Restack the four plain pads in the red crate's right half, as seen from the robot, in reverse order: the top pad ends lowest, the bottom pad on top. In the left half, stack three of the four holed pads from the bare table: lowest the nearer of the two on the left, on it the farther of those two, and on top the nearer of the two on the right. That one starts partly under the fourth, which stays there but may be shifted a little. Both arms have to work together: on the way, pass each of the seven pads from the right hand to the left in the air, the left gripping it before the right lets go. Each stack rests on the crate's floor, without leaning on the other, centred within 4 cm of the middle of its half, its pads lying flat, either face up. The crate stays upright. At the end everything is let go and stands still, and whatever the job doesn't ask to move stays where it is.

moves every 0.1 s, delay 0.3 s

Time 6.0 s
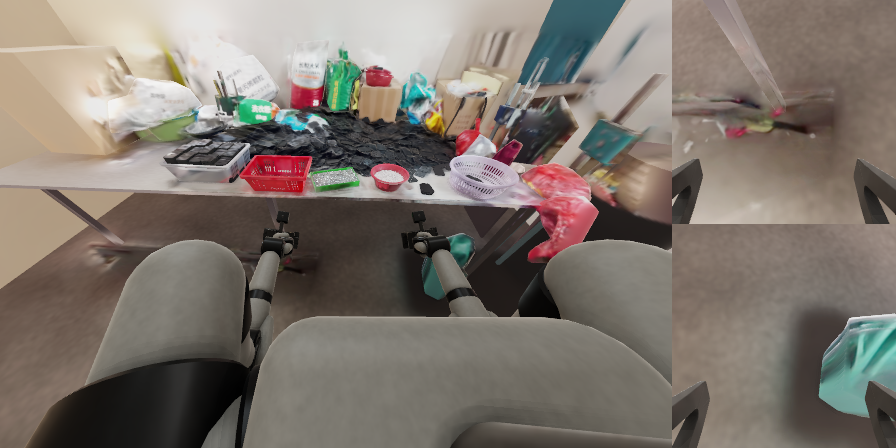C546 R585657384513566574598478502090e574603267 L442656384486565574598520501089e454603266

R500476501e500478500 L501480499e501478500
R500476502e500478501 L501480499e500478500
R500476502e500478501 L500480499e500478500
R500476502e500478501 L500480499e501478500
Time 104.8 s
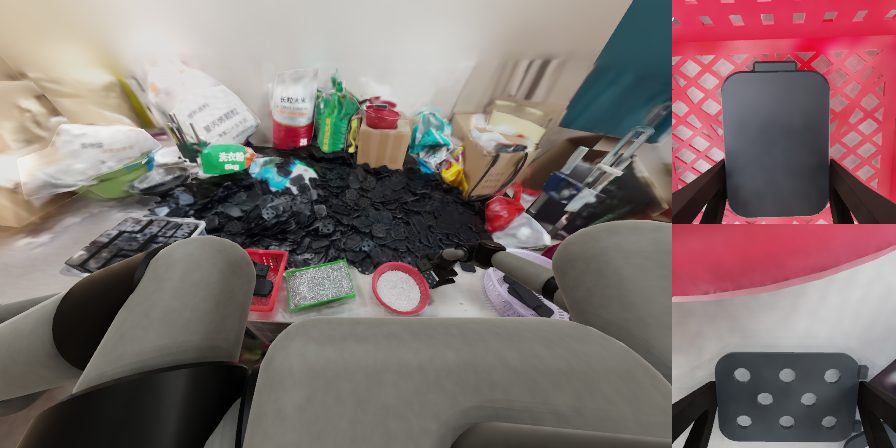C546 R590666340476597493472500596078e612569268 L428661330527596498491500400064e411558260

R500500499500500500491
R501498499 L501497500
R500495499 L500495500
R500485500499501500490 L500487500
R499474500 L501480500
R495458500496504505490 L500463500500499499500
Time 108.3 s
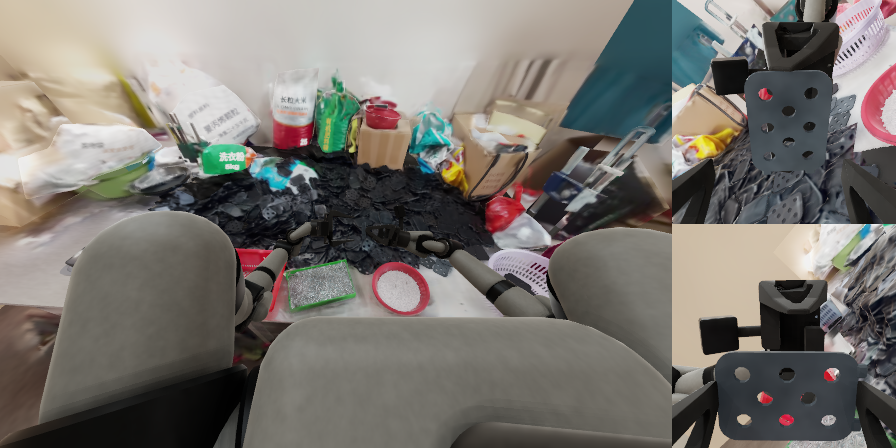C545 R524614356403484519501574568078e598587268 L517615358600501499499568427074e455589285

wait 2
L509501499
L516502498
L518503498
L512503497
L510503497
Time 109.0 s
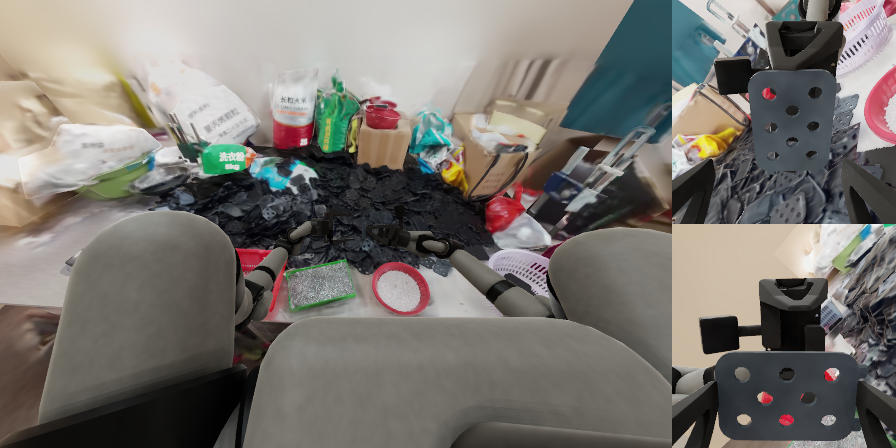C545 R524614356403484519501574568078e598587268 L519615359600501499499569427074e455590285

L510503498
L510503498
L510502498
L509503498
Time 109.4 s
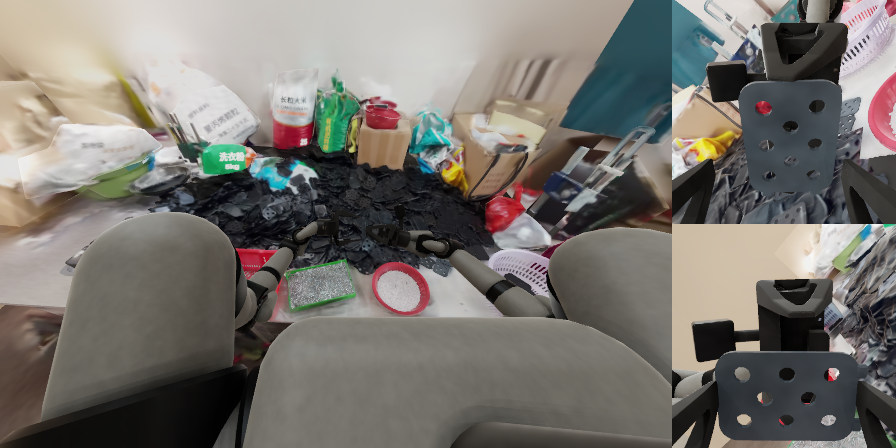C545 R524614356403484519501574568078e598587268 L523616358600501499499569427074e457591285

L509503497
L508502498
L505502498499500500471
L503501499500500500471
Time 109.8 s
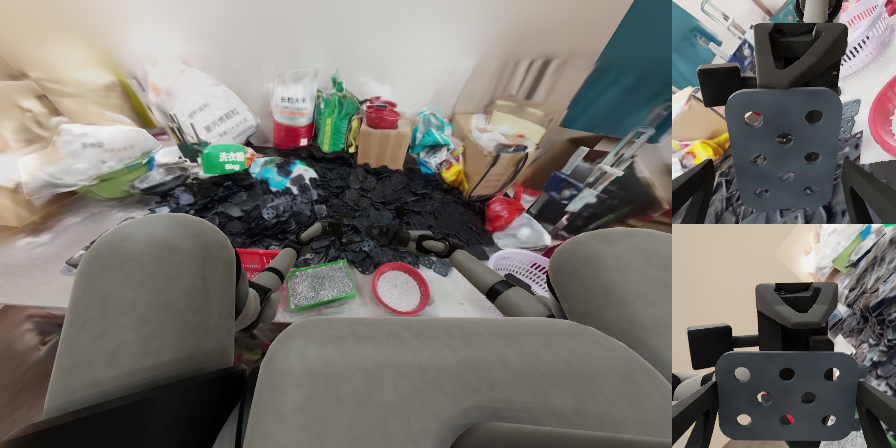C545 R524614356403484519501574568078e598587268 L526616358600501499498569427074e458591285

L502501499500500500483
L502500499500500500492
L502500500500499500492
L502500500500499500492
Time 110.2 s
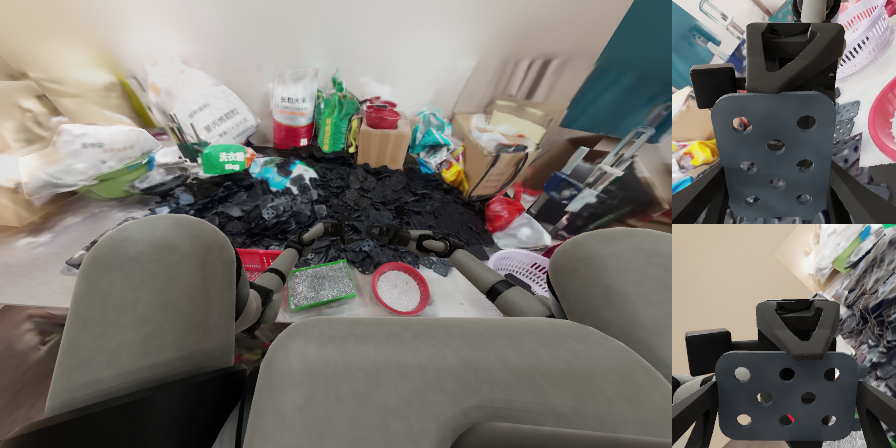C545 R524614357403484519501574568078e598587268 L527616357600501499498568427054e459592285

hold
hold
hold
hold
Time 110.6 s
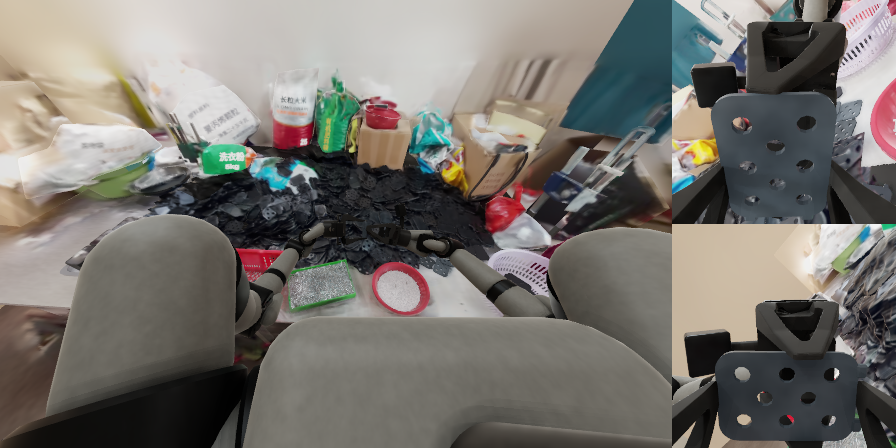C545 R525613357403484519501573568078e598587268 L528616358600501500499568427054e459592284

R500500500500500499514
R500500500500500500513
R500499500500500500511
hold
hold
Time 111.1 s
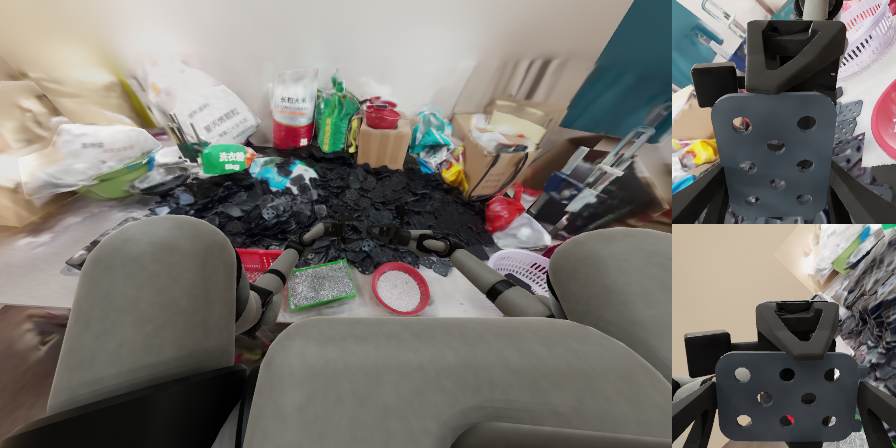C545 R525613357403484519501573568088e598587268 L528616358600501500499568427054e459592284

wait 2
R506500499 L493499500
R511501498 L486499500
R524506496500499495500 L469500498499499503490
R538510495500499491500 L455504495498498507490
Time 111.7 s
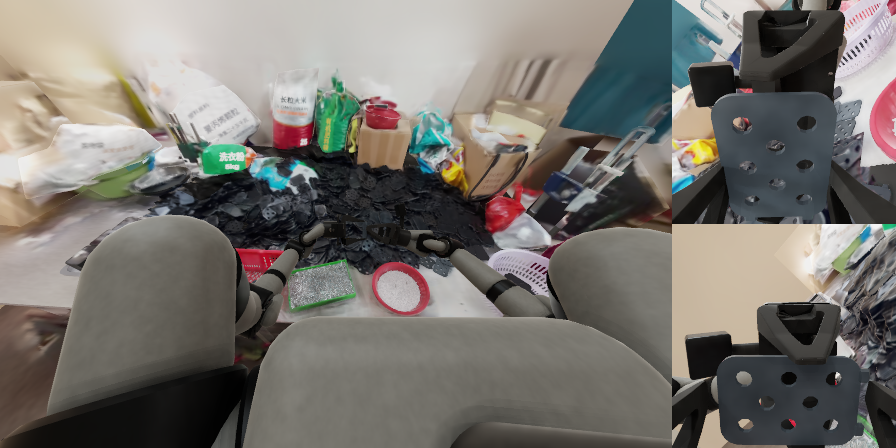C545 R525613357403484519501573568090e599587268 L528616358600501500499568427054e457592283

R545514499500498481500 L438509490494495515490
R543517500499496473500 L430515484491493522490
R543515503499496469494 L423519479490491525490
R542512505500497469494 L422519480489491526490
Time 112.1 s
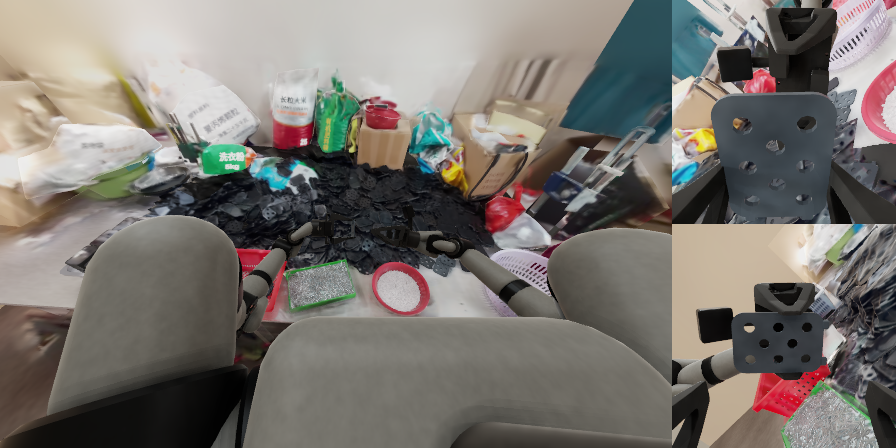C546 R536616356402495518509574567090e604580269 L513614358599510503496566425054e445587279

R541516502500496469494 L423517480489491526490
R542516502500496469500 L422513482490491525490
R542516502499496469500 L423512482490491525490
R542513504500496469500 L423515480489491526490
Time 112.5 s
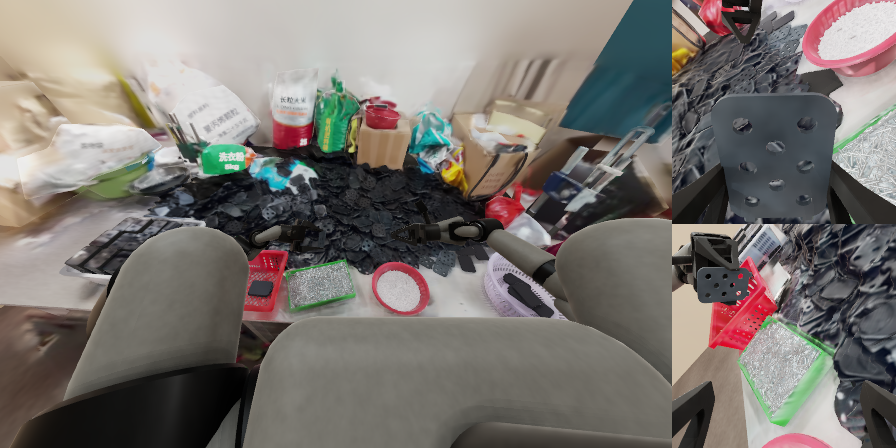C546 R553622357408536512534565568083e611568271 L484621351589544511485551415054e422574266

R542513506500497469494 L423512481490491526490
R542516505500497469494 L423510482491491525490
R541521504500496470495 L424510482490491525490
R540523504500496470500 L425511481490491525490
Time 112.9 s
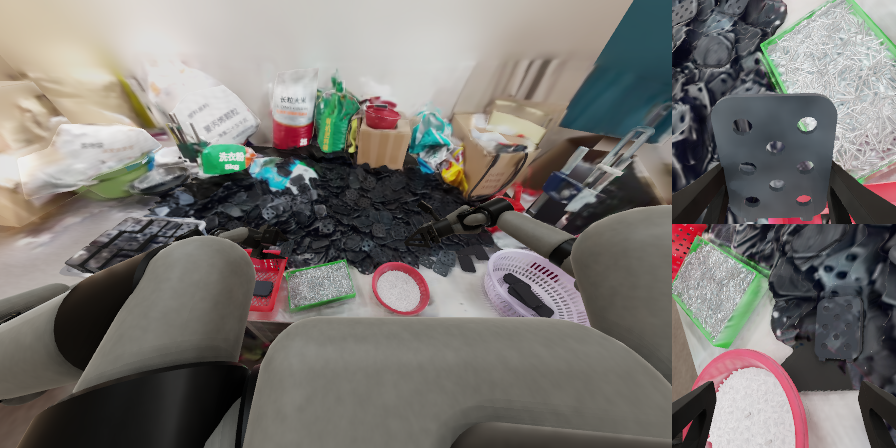C546 R567629357427568506553550569080e613559275 L457626345570570513482535408054e411555260

R537529504500497471500 L426510481490491525490
R532532504500496472500 L426511480490491525490
R527532504500497476500 L435508484491493521490
R522529504500497480500 L444507485492494518490
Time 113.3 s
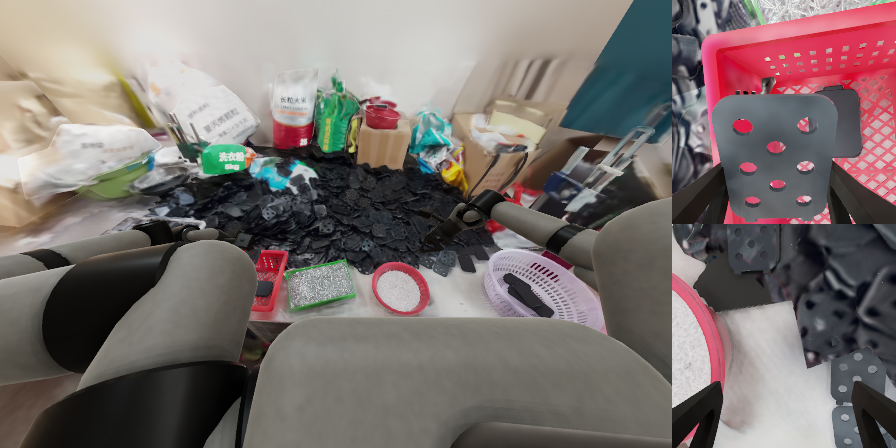C546 R585639357463593502565525571074e611555279 L427630339540591510486517403054e408538259

R513520504500498486500 L462504490495495513490
R507513503500499492500 L476503492496497508490
R502504504501499496500 L488501495498499504490
R502500503 L494501496
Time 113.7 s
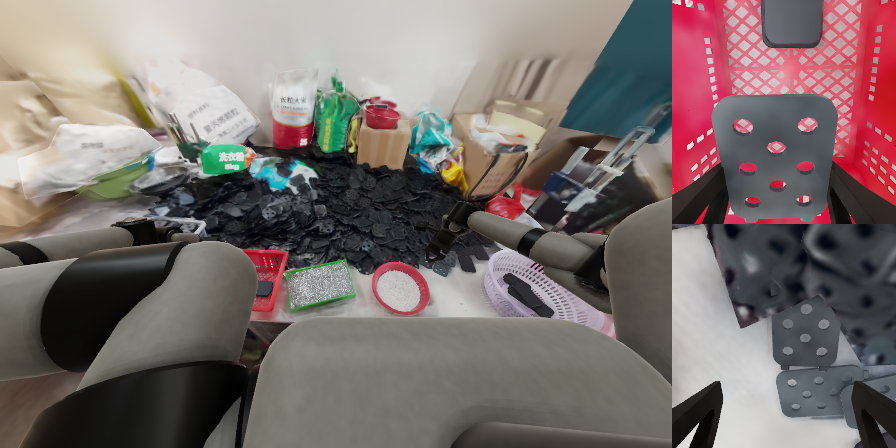C546 R596653356496600499567504574074e606559284 L403634333511599503493503400054e408533259

R500499502 L497500499
R500499502 L497499500
L498500499
hold
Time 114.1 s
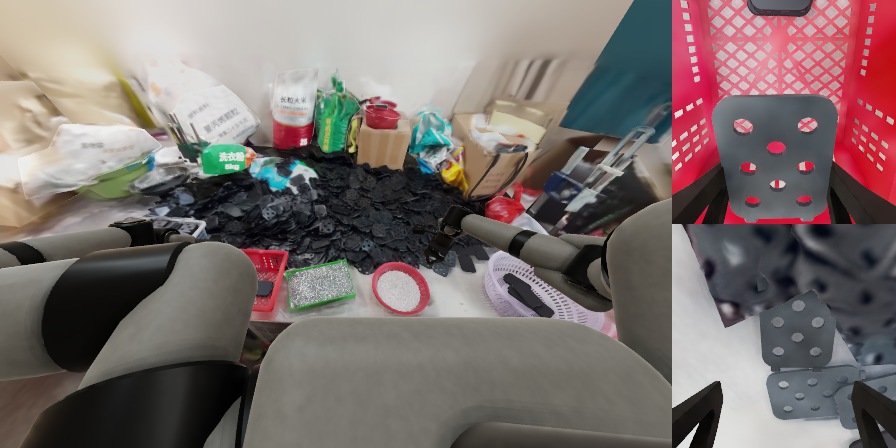C546 R597654357499600499567502574074e604560285 L400635332508600501494501400054e408532259

hold
hold
hold
hold
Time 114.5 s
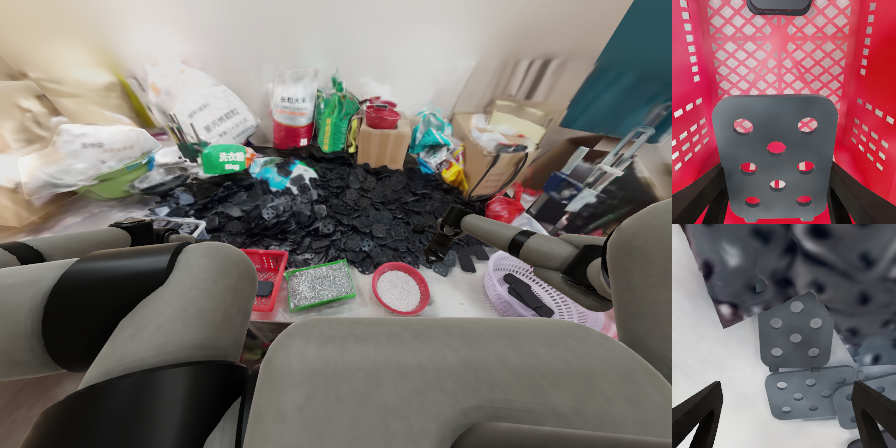C546 R597654357499600499567501575074e604560285 L400635332507600500494501400054e408533259

hold
R500501501 L499505500
R500503501 L498511500500500502490
R500508502 L497524501500500503490
R500512503 L501535502500501503490
R499516504 L503547500500500502490
R498517505 L505553499500500501490
R498516502 L506542500
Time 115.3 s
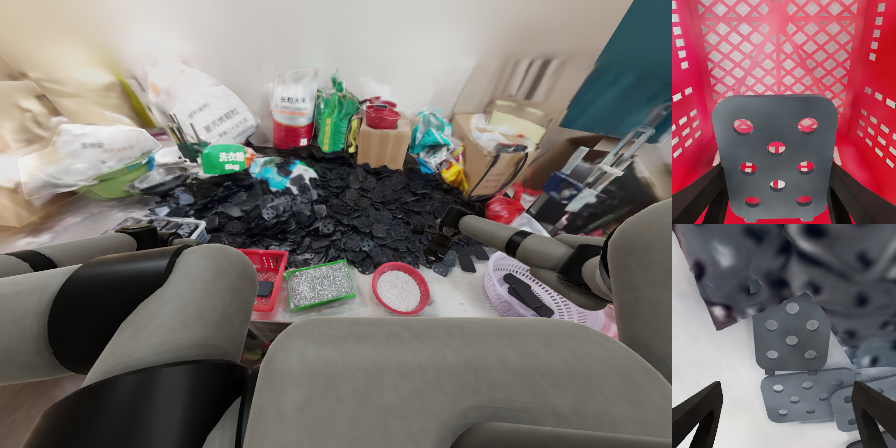C546 R598656358501600499567500575074e602562286 L396643332501600501493501400054e408542258

R497513500 L507529502
R498509500 L506515505
R500506500 L502507506
R501504500 L503501508
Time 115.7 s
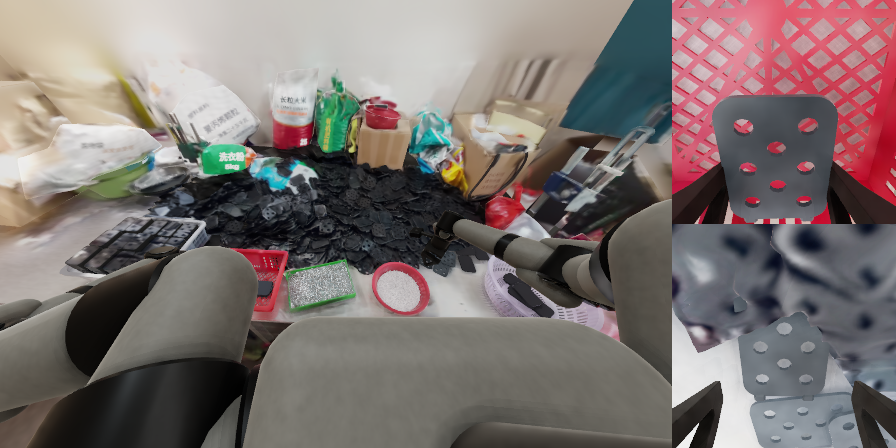C546 R597662359501600499566500575074e599564288 L398661330500600500493500400054e411558257

R500503500 L502500506
L502498505
L502496504
L502496505
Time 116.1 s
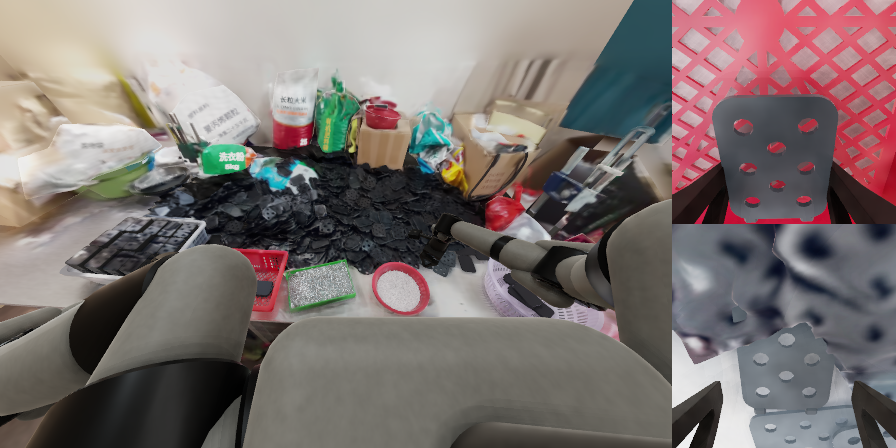C546 R597664359501600499566500575074e598566289 L397664331499600500494500400054e412563257

L501496504
L501496504
L502496504
L501497502
hold
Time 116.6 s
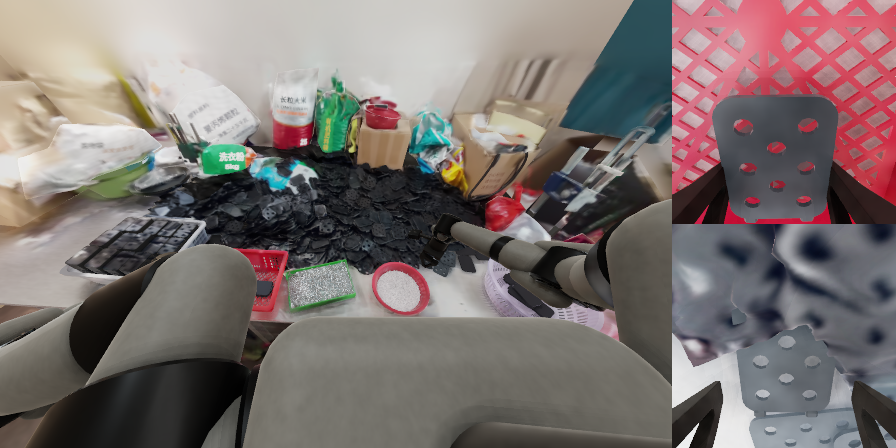C546 R597664360500600499566500575074e598566289 L397664331499600500494500400054e412563258

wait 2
L501501501
L500502501
L501503501
L499503499
L500503499
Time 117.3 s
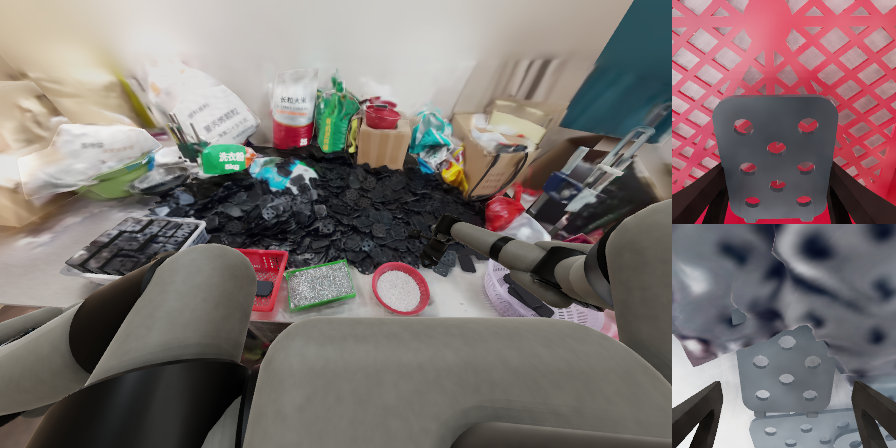C546 R597664359500600499566500575074e598566289 L398663332500600501493501400054e412563258

L500504500
L500504500
L500504499
L500503499
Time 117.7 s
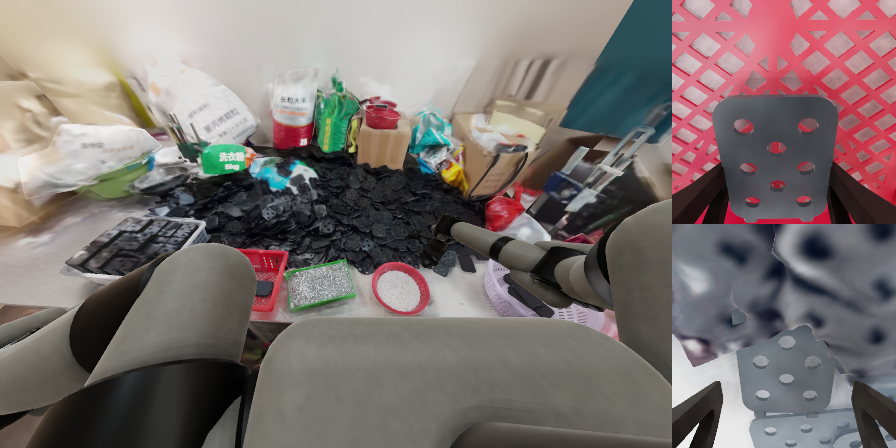C546 R597664359500600499566500575074e598566289 L398664332500600501493501400054e413564258

L500504500
L501504500
L500500500
L500500500
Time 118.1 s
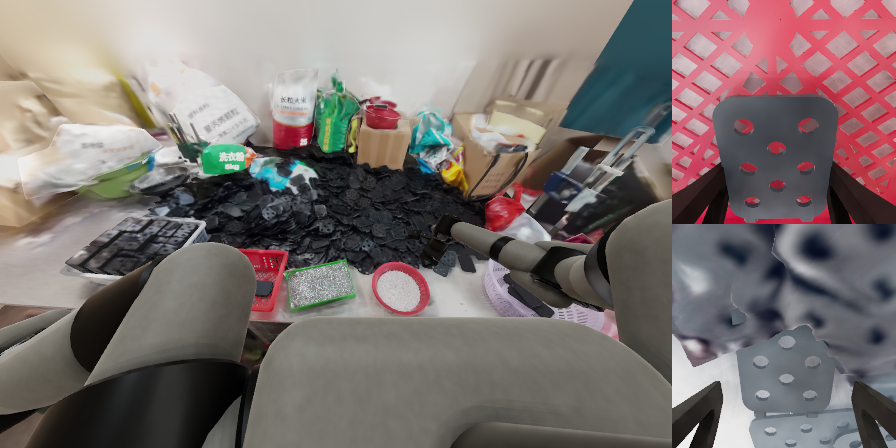C546 R597664359500600499566500575074e598566289 L397665332500600501493501400054e413565258

hold
hold
hold
hold
